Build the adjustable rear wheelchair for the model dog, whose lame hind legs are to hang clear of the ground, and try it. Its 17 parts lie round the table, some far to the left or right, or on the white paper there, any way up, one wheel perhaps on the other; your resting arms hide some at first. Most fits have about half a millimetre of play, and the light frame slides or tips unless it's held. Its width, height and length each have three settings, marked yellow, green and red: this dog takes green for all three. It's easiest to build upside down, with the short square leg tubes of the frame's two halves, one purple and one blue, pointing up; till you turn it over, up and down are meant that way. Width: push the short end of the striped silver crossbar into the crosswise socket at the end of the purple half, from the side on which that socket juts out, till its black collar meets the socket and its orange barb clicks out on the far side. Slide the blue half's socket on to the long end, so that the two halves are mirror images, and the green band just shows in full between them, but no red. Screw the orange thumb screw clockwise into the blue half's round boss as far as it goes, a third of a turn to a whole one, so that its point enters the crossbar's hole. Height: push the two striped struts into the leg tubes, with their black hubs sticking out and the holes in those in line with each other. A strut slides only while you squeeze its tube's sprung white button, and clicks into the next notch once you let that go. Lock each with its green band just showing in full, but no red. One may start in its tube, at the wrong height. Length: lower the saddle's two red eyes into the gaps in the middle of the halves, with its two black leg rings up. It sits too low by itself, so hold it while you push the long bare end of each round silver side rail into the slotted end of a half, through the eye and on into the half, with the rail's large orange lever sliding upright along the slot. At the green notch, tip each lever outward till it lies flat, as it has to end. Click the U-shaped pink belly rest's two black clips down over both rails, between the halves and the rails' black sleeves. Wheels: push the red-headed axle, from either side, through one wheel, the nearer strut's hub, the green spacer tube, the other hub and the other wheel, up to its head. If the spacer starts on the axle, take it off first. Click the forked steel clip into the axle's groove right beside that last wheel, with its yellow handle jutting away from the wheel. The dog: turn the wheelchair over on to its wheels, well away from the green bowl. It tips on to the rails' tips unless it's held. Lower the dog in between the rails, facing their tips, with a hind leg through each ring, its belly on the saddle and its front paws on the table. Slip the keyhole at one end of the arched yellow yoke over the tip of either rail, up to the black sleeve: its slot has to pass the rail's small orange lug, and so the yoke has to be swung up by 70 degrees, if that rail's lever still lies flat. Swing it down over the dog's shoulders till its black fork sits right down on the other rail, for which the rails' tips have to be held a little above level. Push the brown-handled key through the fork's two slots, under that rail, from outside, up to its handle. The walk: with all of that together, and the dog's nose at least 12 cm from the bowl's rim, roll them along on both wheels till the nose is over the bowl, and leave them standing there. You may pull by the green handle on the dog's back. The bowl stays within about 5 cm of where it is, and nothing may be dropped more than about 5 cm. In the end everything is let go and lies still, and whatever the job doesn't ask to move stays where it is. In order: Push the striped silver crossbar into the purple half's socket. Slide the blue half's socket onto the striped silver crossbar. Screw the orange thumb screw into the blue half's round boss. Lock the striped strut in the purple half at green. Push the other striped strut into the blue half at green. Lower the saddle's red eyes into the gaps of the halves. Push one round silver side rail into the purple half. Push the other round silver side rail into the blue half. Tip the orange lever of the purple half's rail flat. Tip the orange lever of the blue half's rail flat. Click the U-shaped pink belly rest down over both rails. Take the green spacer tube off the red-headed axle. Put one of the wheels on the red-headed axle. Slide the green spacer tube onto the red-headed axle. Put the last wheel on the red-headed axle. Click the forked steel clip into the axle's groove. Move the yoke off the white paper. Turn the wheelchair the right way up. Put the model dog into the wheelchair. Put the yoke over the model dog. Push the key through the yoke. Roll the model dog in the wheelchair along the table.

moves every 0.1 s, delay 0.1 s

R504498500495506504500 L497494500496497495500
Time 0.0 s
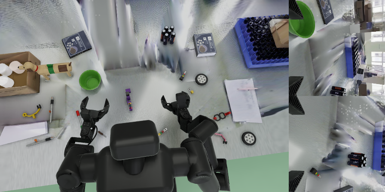C574 R539755332483559579598499522108e576740216 L429756329511528595599501488108e418731183

R508497500489511508500 L494487500491493491500
R508486504489515510460 L488482500488490489460e506519521
R509485501487516509460e529496542 L486484500486488488460e512531539
R511484493480523512460e573472536 L488493496479485487460
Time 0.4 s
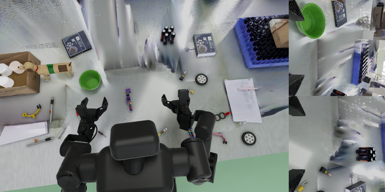C574 R540753331487567574599512506089e573743226 L427755326505547588599483503088e421737191

R516487486473529513460e619429540 L493497494475482484460
R518492482470534513463e631387555 L494490491474480485463e482530587
R521491480468540513473e617359573 L495484485470477485474e380483558
R525491479465549512485e592339591 L491479480465470483486e289403572
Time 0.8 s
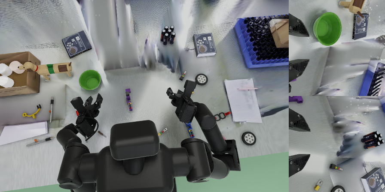C574 R540746331491578562594528479040e596728241 L425751328497559581592470525040e417744210

R534490478463558511495e564335596 L487492468455463479495e272336607
R552492476461568506500e536330596 L480514454444454477500e305302631
R577493476459580501500e515336583 L461533442432442477500e348289639
R595494476459588497500e503340568 L432551432425433484500e391277642
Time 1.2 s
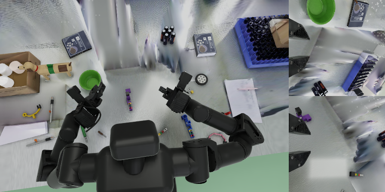C574 R525741328485588545586535462036e608705264 L444730336514558580582448524036e384731231

R608493477459595493500e494351556 L398564427419423492500e427278623
R615491477461597489500e488361546 L369570426418415499500e453296596
R616489478463597486500e484375537 L345571428417407505500e470313573
R613487484470587483500e487395524 L333569435423409510500e477336546
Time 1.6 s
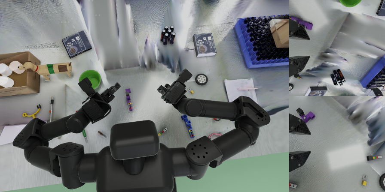C574 R527742323493597524568522430036e607685278 L461730329523575562575445538036e370707260

R605485489477574482500e490416512 L328563443431413514500e481360524
R583483492486554485500e495440502 L330553453441419517500e484385506
R546484497495529491500e498466498 L343539462454428518500e487413494
R512491503500507497500 L373522472468443516500e490442488
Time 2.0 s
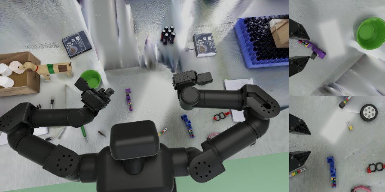C574 R553739320517599502513499401036e605666283 L436745319495597524549481585036e367684270

R501497501 L428504485485467509500e494470490
L482496500499492503500
L499498501
hold
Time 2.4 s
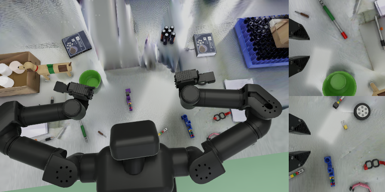C574 R553738321517598502513500401036e605664282 L418746315482598508523496597036e366673268

hold
hold
R499504496498493502500 L515512500499508500500
R497509492496486504500 L530525500499517500500
R496512491495482505500 L541536500498523500500
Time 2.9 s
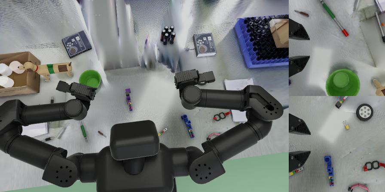C574 R553739319515599501524498403036e607666279 L424750316483598511535495594036e368674272

R496512491494481505500 L545540501498526501500
R496513491494480505500 L547542502499527501500
R496514490494479506500 L548543502499528501500
R494516489494476507494 L549543502499528502500
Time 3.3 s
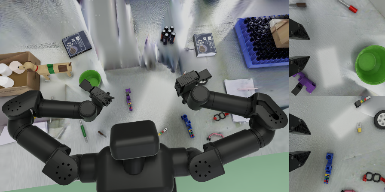C574 R550744315508600496554493416036e612672272 L444766318488598517569496573036e378679285

R494518488494473508494 L549542503500528503500
R493520486494470510500 L547541503501527503500
R493522485494467511500 L546541503501526503500
R492523483495465512500 L542537502501524503500
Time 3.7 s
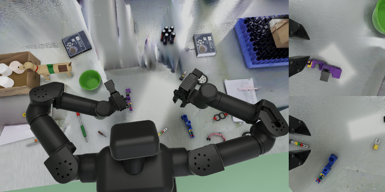C574 R547752310497599489587497450031e615677267 L464782320492597523592498540036e393684297

R492523484496465513500 L538532501502522503500
R492523484498464514500 L521519500501512502500
R490522483499463515500 L505507499499503501500e504506501
R489521482500463515500
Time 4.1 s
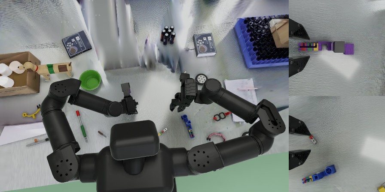C574 R542760303484597482598517504031e614681268 L474790321494597525598500521036e404687302

R488521483501464516500
R487520481503464518500
R487519480504464519500
R489520477505464518500
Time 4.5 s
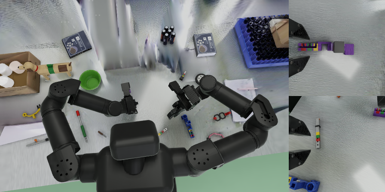C574 R538769295471592475576538553031e612684272 L474790321494597525598500521036e403688302

R490522473505462519500
R491524472506461522500e511508475
R493526474508461523500e514504468
R496519476506466519500e512501471
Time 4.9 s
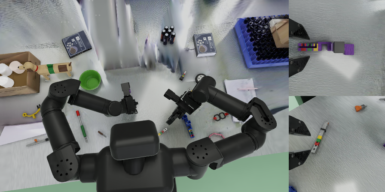C574 R534777291462588472546544577031e613687268 L474790321494597525598500521036e403688302

R495518471508461522500e513499468
R493520468510458525500e511500469
R494522466511459524500e508501474
R496522465510463522500e504505483
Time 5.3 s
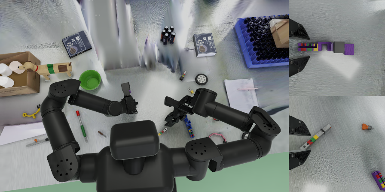C574 R530783287452581466495536593031e616688260 L474790321494597525598500521036e403688302

R498520471508472518500
R498518480507481514500
R496514487507485512500
R494513489506486512500
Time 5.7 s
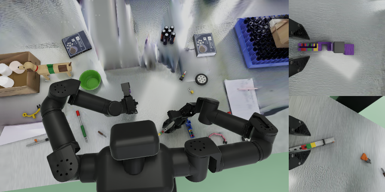C574 R528789279447574460458518589031e616691257 L474790321494597525598500521036e403688302

R494511489507485513500
R493510488508484514500
R496507492504491508500
R499504497
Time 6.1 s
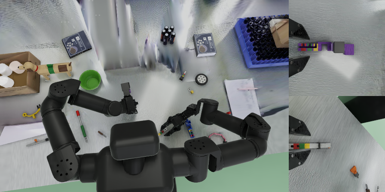C574 R526792276443569456440501580031e615695259 L474790321494597525598500521036e403688302

hold
hold
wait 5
R492512495 L499510501
R484523491501500502500 L498521503
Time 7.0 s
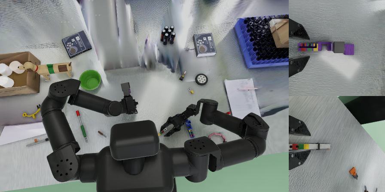C574 R524796275442569457440500580031e613698260 L474792321495597525598500521036e403689302

R487518491 L498518500
R490515490 L498516501
R487516491 L499519503
R490512491 L498521503
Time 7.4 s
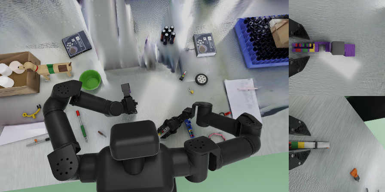C574 R519802272441568457440499580031e611702262 L473798323495597525598500522036e404692301

R496506495 L499519502e502515497
R500503499 L500512502e501511497
L500507500
R500501500500501500470 L501502500501500500465
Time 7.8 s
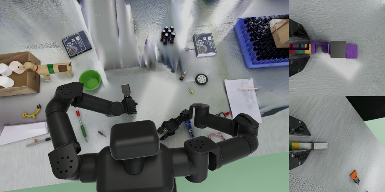C574 R518803271441568456440499580031e610704262 L472804323494597525598500522036e405696301

R500501500500501500469 L501501499501500500465
R501500500500500499479 L501501498500500500475
R501500500500500499487 L501501498500500500481
R501500500500500500487 L500501498500500500481
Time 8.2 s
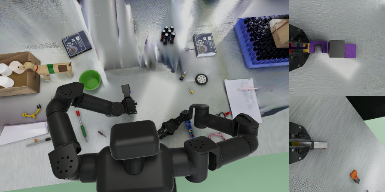C574 R518803271441568457440499580014e610704262 L472804324494596526598500522020e405696301

R502500501500500500487 L500501498499501500481
L501501498
L501501498
R502491501 L500490498
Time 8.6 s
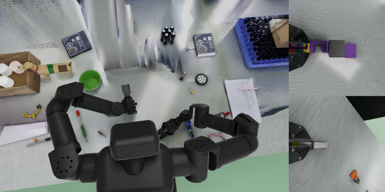C574 R518803270441568456440499580014e611702262 L472804323494597525598500521020e405695301

R502481501 L500480498
R503471504 L502469500
R505466506 L503464500
R504479506 L503476501
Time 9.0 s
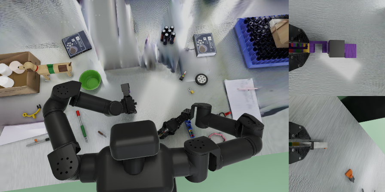C574 R519793271441568456440500580014e613699260 L472794322494597525598501521020e403692301

R501493504 L502491503e496500498
Le497504498
hold
hold
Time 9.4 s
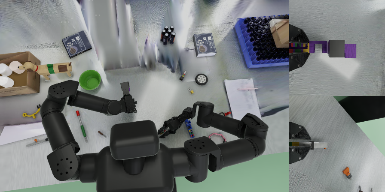C574 R519792272441568456440499580014e614696259 L473792323494597525598500521020e401690300

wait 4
R497500511501508497490 L497502504500509500490
R493501522501515495490 L494504509499517501490
R488502535502523494490 L492506514499527502490
R486505545503529493490 L494507514500536501490
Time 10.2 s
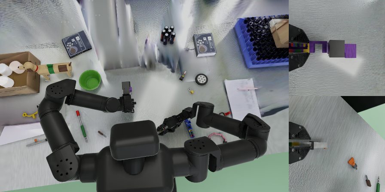C574 R516793284437574475465502594014e614696259 L472794325503597524599500488020e400685300

R486506551502534494490 L493508513501539500490e498483501
R485507556502538496490 L494509511501540500490e501488501
R484509556502539499490 L495508508501533500490
R484509555502538501490 L497506506502527500490
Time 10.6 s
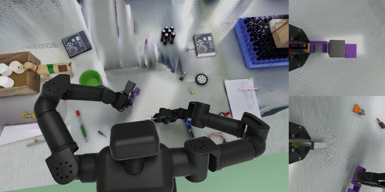C574 R512796306437577510515500599014e613699260 L471798328515597521582500442020e400681301

R486510551502535503490 L499509503501515500490
R487509547503533505490e484535501 L498512501500503501490
R490508539502528506490e485533497 L500509499
R491506531502523507490 L501504498e498506499
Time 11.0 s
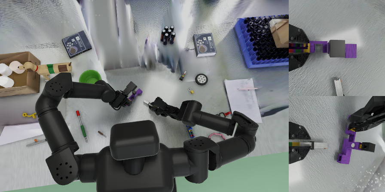C574 R508799326446573542560499580014e608708263 L470801328517597519574501433020e401680302

R495504517501512504490 Le497504498
R497503502500503501490
hold
hold
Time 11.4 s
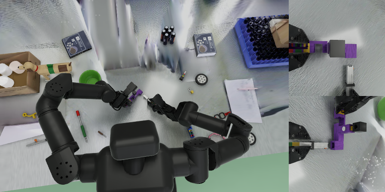C574 R507799331448571549568499573014e605714262 L471801328517597520574501432020e401681302

hold
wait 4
R497500502
R495500505500499501490
R494499508
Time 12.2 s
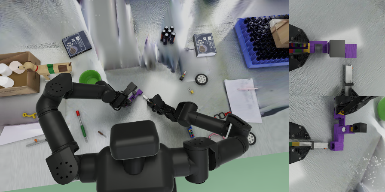C574 R505800331448570548568500574014e605714263 L471802328517597520574501432020e401681302

R495498509
R496498506
R498499503
hold
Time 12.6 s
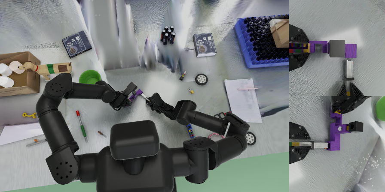C574 R504800333447570548568500574014e603715264 L471802328517597520574501432020e401681302

R498499503
R496499505
R496499504
R496499504
